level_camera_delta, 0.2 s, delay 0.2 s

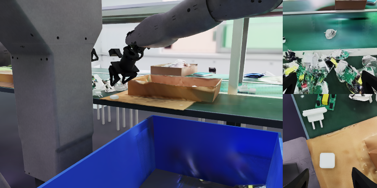R -98 156 995, -40 79 47, 76 0 65, 57. L -268 70 1264, 44 34 83, 88 3 -48, 89. Camera 231, 0 20 98, 100 0 0

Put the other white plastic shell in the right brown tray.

R486545512500502500501 L499498502
